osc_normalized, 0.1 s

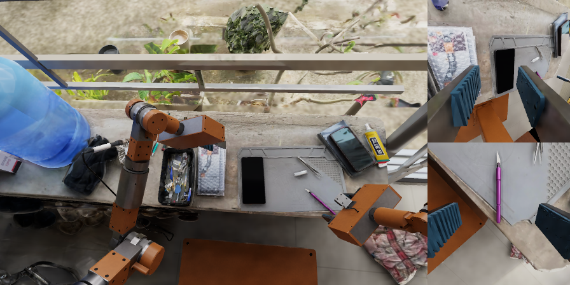R 406 -245 76, 19 19 -96, 74 -67 2, 79. L 554 117 166, 6 -49 -87, 1 -87 49, 37. Camera 304 33 870, 34 12 -93, 8 -99 -10

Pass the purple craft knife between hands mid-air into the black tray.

[-0.011, -0.029, -0.032, -0.046, 0.043, -0.010, 0.14, 0.000, 0.000, 0.000, 0.000, 0.000, 0.000, 0.18]
